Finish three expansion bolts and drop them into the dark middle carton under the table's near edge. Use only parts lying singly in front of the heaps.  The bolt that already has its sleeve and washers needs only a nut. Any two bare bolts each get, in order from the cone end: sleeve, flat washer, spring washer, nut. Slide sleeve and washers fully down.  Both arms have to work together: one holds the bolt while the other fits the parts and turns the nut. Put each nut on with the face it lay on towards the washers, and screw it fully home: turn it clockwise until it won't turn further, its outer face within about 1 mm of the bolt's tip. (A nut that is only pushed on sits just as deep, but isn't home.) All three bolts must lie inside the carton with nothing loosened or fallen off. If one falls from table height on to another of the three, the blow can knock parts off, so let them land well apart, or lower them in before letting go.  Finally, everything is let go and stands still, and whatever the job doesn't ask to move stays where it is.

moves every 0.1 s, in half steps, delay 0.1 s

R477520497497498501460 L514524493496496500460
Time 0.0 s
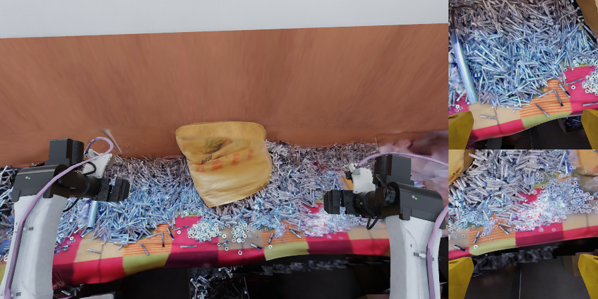C546 R589640331504589545600499493095 L412643343504587549600501491094

R455540494494494499460 L530550487492492499460
R450540494496494500460 L531554483492490499460
R448534495499496497474 L530554480494484499475
R451532498503500497483 L527550483496480500484
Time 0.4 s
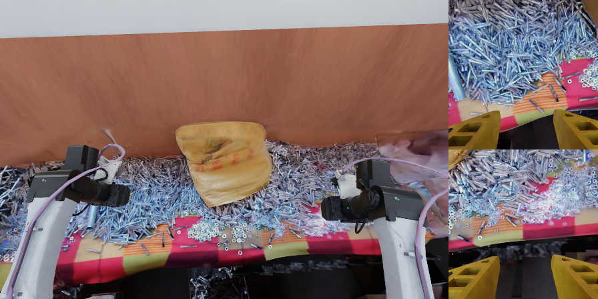C546 R582648330501592539600499499040 L417651341505590543600499491040

R440542498501498498500 L534560482494480499500
R458528502 L521546487496482500500
R459528504503504499500 L520546489497480501500
R455532503503504499500 L523548488497478501500
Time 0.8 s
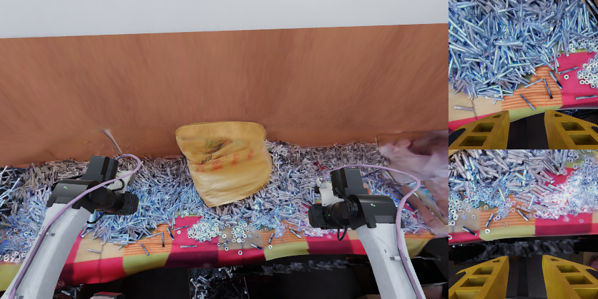C546 R573656328500594535600499504030 L423661338503592539600499497030

R440544498500500500500 L532560481496480500500
R456530501 L522546485496482500500
R457528503502504501500 L519546486496480500500
R453532504503502499500 L521548487496478500500
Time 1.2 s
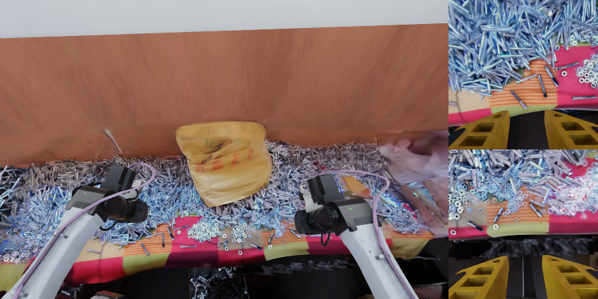C546 R564664327500595531600498507030 L429670336501594534600498502030

R439546500500498500500 L530562480493480501500
R454536502 L520548483495482502500
R456536505500504500500 L519548486495480502500
R451540507500504500500 L520554489495480502500
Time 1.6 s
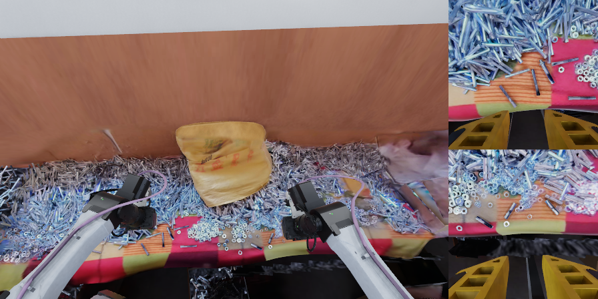C546 R555670325499596529599498511030 L434678333500595531600498508030

R438554502496500500500 L527568483490480502500
R453542504 L518556484490482502500
R452540506497502501500 L517552486492482503500
R447542506500502500500 L519552486492482503500
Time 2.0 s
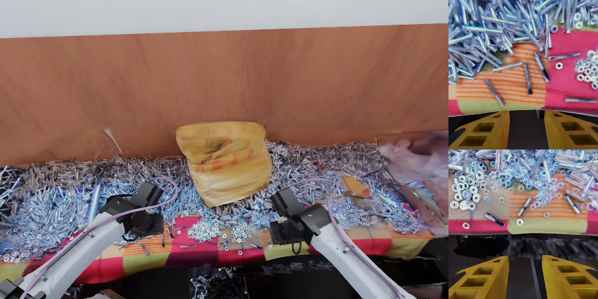C546 R546678324499597525599498514030 L439687331498596526599498514030

R436554501497498501500 L526564481489482504500
R452544501 L516554483491484505500
R453542504497500501500 L513550484492484503500
R446540505497500501500 L512544488494484504500
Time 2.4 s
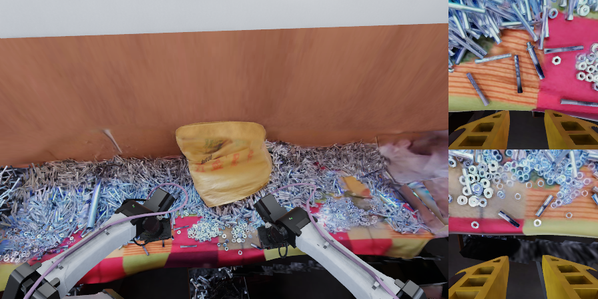C546 R538686323498598521599498517030 L444695329497598522598498519030

R441546501496498500500 L513548484494484504500
R448546499 L512546483491486505500
R459536500497500501500 L506538485493488506500
R465528500 L503530488494488504500
